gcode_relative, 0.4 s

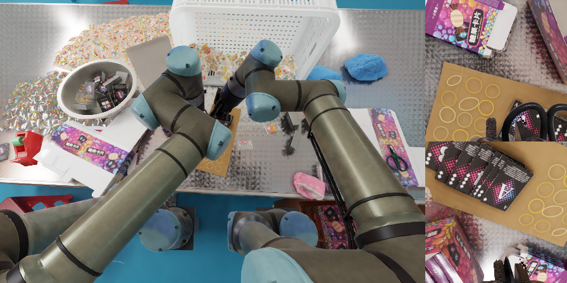R 397 47 209, -5 43 -90, -99 -15 -1, 11. L 354 113 212, 0 0 -100, 100 1 0, 18. Camera 34 38 852, 37 2 -93, 1 -100 -2

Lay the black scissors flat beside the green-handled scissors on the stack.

T1 G91 G1 X0.0 Y0.0 Z0.0 A0.0 B-0.1 C0.0 S0.2
T2 G91 G1 X-0.2 Y1.0 Z12.1 A0.0 B-0.1 C0.2 S19.5
